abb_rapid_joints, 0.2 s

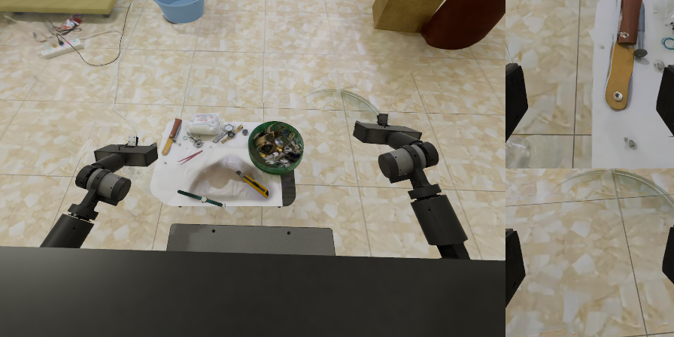R joints 111 -90 74 78 -12 -53 -156, 624 -403 183, 75 -3 -66, -6 -100 -2, 69. L joints -78 -90 105 -101 19 46 -21, 560 404 113, 72 1 -70, -1 -100 -3, 66. Torso joints 240. Base. Head 0 64. Camera 148 -5 817, 42 1 -91, 3 -100 0
T_ROB_R: MoveAbsJ [111.4,-90.4,73.9,78.2,-11.8,-52.9,-155.7], vmax, fine, tool0;
T_ROB_R: g_MoveTo 68.7;
T_ROB_L: MoveAbsJ [-78.0,-89.7,105.4,-100.8,19.0,45.8,-20.9], vmax, fine, tool0;
T_ROB_L: g_MoveTo 65.9;
Set_torso [240.0];
Set_base [0.0,0.0,0.0];
Set_head [0.0,63.9];

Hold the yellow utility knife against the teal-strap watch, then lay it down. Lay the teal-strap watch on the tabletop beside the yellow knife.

T_ROB_R: MoveAbsJ [111.4,-92.3,72.5,79.0,-14.9,-56.4,-148.5], vmax, fine, tool0;
T_ROB_R: g_MoveTo 56.8;
T_ROB_L: MoveAbsJ [-77.7,-87.4,107.7,-103.4,16.6,48.5,-18.4], vmax, fine, tool0;
T_ROB_L: g_MoveTo 54.4;
Set_base [-0.2,0.2,0.0];
